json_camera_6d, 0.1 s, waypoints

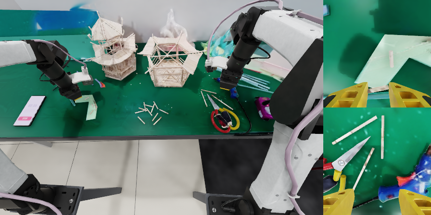R 260 -107 548, 1 48 88, 33 -83 45, 46. L -391 -61 616, 1 47 88, 56 73 -39, 21. Camera 528, -3 -50 -86
{"right": {"position": [0.260, -0.107, 0.548], "rotation": [-0.943, -0.290, 0.167, 0.334, -0.828, 0.450], "gripper": 0.046}, "left": {"position": [-0.391, -0.061, 0.616], "rotation": [0.830, -0.499, 0.250, 0.558, 0.731, -0.393], "gripper": 0.021}}

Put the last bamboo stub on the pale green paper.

{"right": {"position": [0.260, -0.107, 0.547], "rotation": [-0.942, -0.289, 0.169, 0.334, -0.824, 0.457], "gripper": 0.047}, "left": {"position": [-0.396, -0.048, 0.634], "rotation": [0.835, -0.483, 0.265, 0.551, 0.714, -0.433], "gripper": 0.019}}
